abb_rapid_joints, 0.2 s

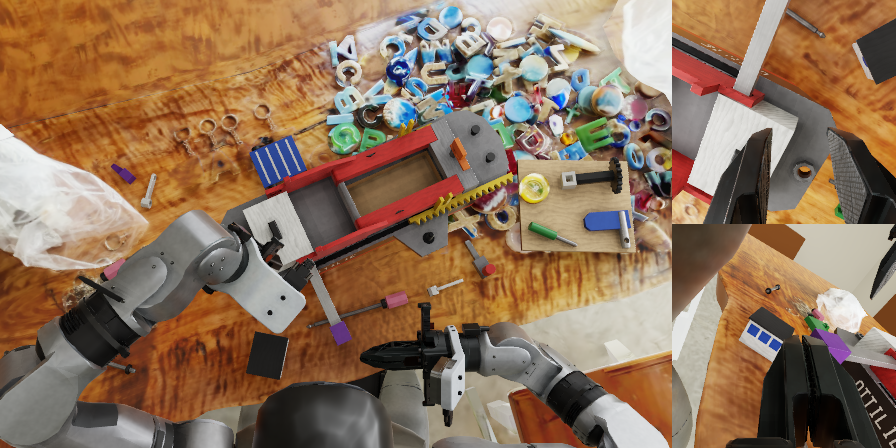R joints -15 -85 45 -27 33 -54 31, 122 -43 96, -8 100 -1, 86 7 51, 0. L joints -157 74 -125 -19 -53 5 -75, 210 83 140, -1 -27 -96, -77 62 -16, 29. Camera 117 -2 846, 23 1 -97, 4 -100 0
T_ROB_R: MoveAbsJ [-15.3,-84.6,45.1,-26.6,33.2,-54.4,31.5], vmax, fine, tool0;
T_ROB_R: g_MoveTo 0.0;
T_ROB_L: MoveAbsJ [-157.3,74.0,-125.2,-19.0,-53.0,4.6,-75.0], vmax, fine, tool0;
T_ROB_L: g_MoveTo 28.7;

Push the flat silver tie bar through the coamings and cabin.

T_ROB_R: MoveAbsJ [-15.6,-84.2,45.3,-27.0,33.0,-53.4,31.3], vmax, fine, tool0;
T_ROB_L: MoveAbsJ [-157.2,73.7,-125.1,-19.0,-52.8,4.7,-75.2], vmax, fine, tool0;
T_ROB_L: g_MoveTo 28.6;
